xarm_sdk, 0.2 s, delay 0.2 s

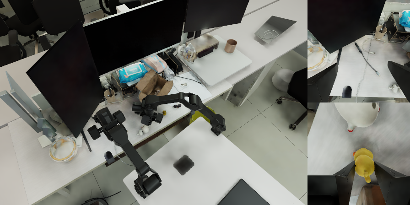R 351 6 44, 19 -10 -98, 86 49 11, 29. L 352 298 300, 75 -3 -66, -2 -100 2, 85. Camera -224 422 1230, 45 -36 -82, -62 -78 0
right.set_servo_cartesian([350.7, 5.7, 44.0, 173.4, 10.4, 118.5])
right.set_gripper_position(284)
left.set_servo_cartesian([352.0, 298.0, 299.7, 178.6, -48.7, -0.3])
left.set_gripper_position(844)

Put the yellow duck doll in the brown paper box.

right.set_servo_cartesian([348.8, 8.4, 55.9, 172.3, 9.5, 117.0])
right.set_gripper_position(224)
left.set_servo_cartesian([352.1, 297.9, 299.8, 178.6, -48.7, -0.3])
